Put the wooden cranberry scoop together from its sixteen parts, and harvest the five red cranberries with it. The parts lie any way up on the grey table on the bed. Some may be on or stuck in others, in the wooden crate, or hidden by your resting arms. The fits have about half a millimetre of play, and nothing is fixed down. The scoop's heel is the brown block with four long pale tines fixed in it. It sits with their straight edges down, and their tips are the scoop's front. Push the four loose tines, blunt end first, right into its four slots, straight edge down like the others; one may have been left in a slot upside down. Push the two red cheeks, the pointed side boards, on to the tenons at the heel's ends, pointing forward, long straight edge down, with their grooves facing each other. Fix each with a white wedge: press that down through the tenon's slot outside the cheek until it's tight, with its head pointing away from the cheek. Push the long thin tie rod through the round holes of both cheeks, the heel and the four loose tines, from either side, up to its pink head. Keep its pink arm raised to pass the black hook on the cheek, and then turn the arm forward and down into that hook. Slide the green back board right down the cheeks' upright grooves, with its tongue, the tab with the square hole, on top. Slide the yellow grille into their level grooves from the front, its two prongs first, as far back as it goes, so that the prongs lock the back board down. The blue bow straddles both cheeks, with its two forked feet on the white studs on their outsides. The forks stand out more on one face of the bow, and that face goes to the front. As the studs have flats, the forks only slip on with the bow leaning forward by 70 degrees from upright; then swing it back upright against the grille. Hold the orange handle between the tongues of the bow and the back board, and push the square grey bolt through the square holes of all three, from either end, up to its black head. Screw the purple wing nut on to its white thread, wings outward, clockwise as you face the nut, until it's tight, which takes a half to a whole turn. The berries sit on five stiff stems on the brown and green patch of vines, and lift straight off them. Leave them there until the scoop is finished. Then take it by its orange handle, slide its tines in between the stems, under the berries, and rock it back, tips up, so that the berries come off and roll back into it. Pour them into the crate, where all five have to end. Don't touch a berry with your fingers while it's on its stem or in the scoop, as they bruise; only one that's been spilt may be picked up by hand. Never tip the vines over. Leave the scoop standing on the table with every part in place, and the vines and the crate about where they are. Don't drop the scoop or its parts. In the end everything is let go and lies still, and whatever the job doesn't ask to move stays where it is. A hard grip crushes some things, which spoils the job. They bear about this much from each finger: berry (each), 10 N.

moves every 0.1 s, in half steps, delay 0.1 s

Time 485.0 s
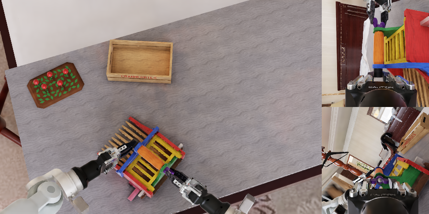C570 R511811313424499565522594527046e634788206 L486811333579523557485597482023e388733237

R500502500427500562490
R498502500426498560490
R498502500426498560490
R498500500428500561490e469516468
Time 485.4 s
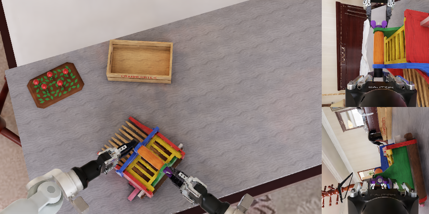C570 R510811312424500565476592471046e630791201 L486811333579523557485597482023e388733237

R498500500428502561490e463518464
R498498500427500562490
R499498498461500534490
R500498500492500506490e487506486
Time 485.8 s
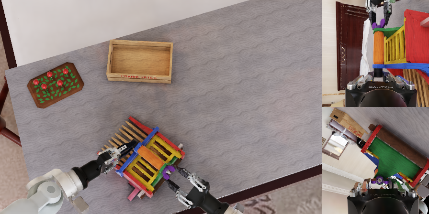C570 R510811312424501565446555436046e626793197 L486811333579523557485597482023e388733237

Re486506488
hold
hold
hold
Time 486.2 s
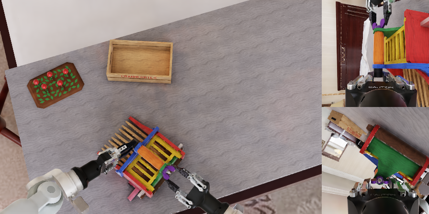C570 R510811312424501565446555436046e624794196 L486811333579523557485597482023e388733237

R500496500500500500517
R500496500500500500517
R500496500513502491514e473510477
R500502500526502479505e469512474 L489502510
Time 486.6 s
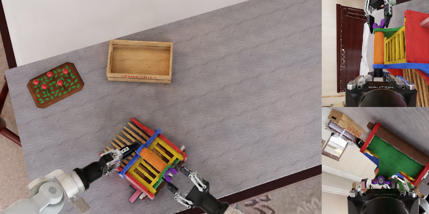C570 R510810312424501565448560439060e623794195 L488811331580523555485597481023e388733237

R502502500549502460500 L489500510
R504502501568500442500 L489500510
R505506503571502437500 L492500508
R507510504573502436500 L492500506
